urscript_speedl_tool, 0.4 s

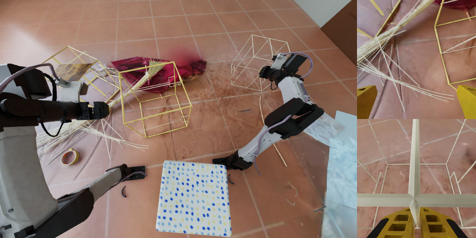R 585 493 545, 16 54 83, 98 3 -21, 3. L -341 387 187, -4 88 47, 100 2 6, 94. Camera 690, 3 93 36, 100 -3 0

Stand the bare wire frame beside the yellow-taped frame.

speedl(in_tool([0.054, -0.003, -0.037, 0.00, 0.12, -0.04]), a=5) # right
rq_move(255) # right
speedl(in_tool([0.000, 0.000, 0.000, 0.00, 0.00, 0.00]), a=5) # left
rq_move(0) # left
